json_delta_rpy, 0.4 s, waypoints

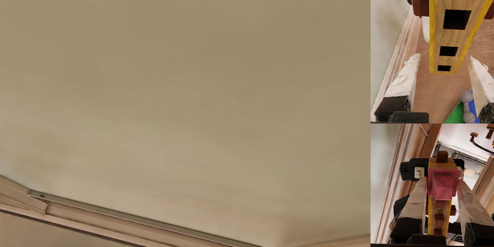R 263 16 179, 14 94 -32, -95 4 -32, 30. L 267 71 172, 1 -99 -16, -95 4 -32, 48. Camera 521 97 952, -45 -9 -89, -19 98 0

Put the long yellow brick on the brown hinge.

{"right": {"position": {"x": -0.2, "y": 0.1, "z": 0.0}, "grip": 0.00}, "left": {"position": {"x": -0.8, "y": -10.4, "z": -2.3}, "rotation": {"roll": -0.2, "pitch": 0.0, "yaw": -0.2}, "grip": 0.49}}
